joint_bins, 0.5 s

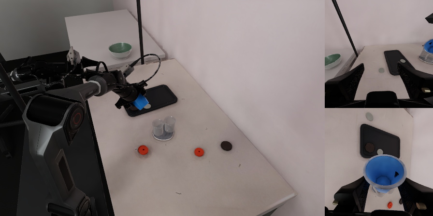R joints 51 100 -70 -19 32 -35, 304 30 143, 46 37 -80, 85 6 52, 58. L joints -2 -1 1 5 17 -7, 184 294 165, 97 0 -26, 0 -100 0, 94. Camera 142 -600 702, 29 67 -69, 92 -39 0

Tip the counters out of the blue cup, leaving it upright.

123 153 106 175 91 130 109 128 128 128 128 128 128 255
